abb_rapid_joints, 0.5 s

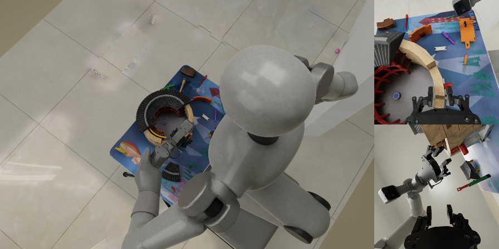R joints -26 34 -38 -71 97 36 57, 145 -62 158, 44 90 1, -37 20 -91, 30. L joints -26 42 79 -92 -12 8 -27, 256 6 109, 5 -70 -71, -100 2 -8, 27. Camera 14 285 1431, 19 -23 -95, -78 -63 0
T_ROB_R: MoveAbsJ [-25.8,34.4,-37.8,-71.4,96.8,35.6,56.7], vmax, fine, tool0;
T_ROB_R: g_MoveTo 29.8;
T_ROB_L: MoveAbsJ [-26.2,41.6,79.4,-91.5,-11.7,8.3,-26.8], vmax, fine, tool0;
T_ROB_L: g_MoveTo 27.4;

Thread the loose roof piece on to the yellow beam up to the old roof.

T_ROB_R: g_MoveTo 29.7;
T_ROB_L: MoveAbsJ [-35.3,52.8,89.0,-100.3,18.1,-2.8,-31.3], vmax, fine, tool0;
T_ROB_L: g_MoveTo 17.2;
